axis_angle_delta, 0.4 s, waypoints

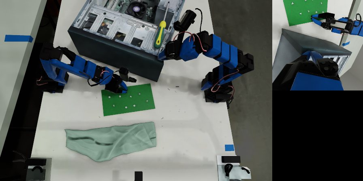R 35 -66 183, 8 64 -76, -15 76 63, 0. L -12 35 16, -3 -63 -78, -95 27 -18, 4. Camera -266 5 678, 34 -2 -94, 5 -100 4

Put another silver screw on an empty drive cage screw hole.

right position: 0.2 -0.2 -0.9
left position: 0.1 0.2 0.7; rotation: 0.99 -0.12 -0.04 0.8; gripper: 0.0
